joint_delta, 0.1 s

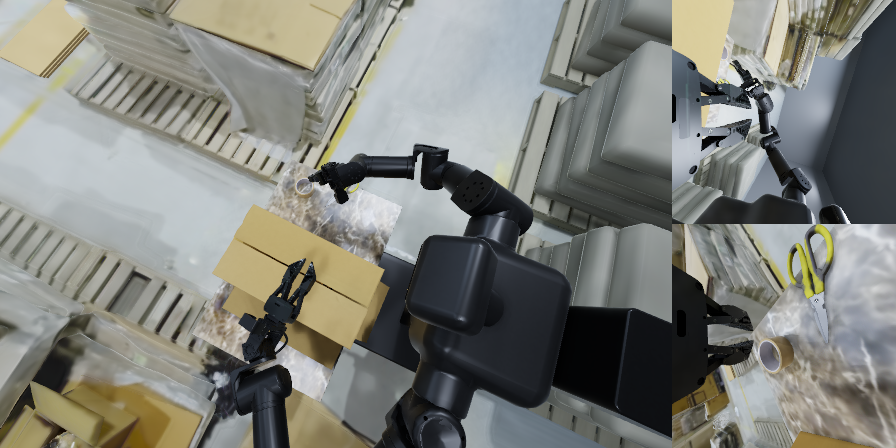R joints -27 -37 35 -74 91 -22 45, 565 -356 96, 54 -18 -82, 49 86 13, 21. L joints 90 111 62 -112 85 -17 -50, 361 44 456, -6 -100 -1, -96 6 28, 22. Camera 248 92 1204, 11 -24 -96, -91 -41 0

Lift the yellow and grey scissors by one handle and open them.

R522483471475458498523501 L500500500500500500500501
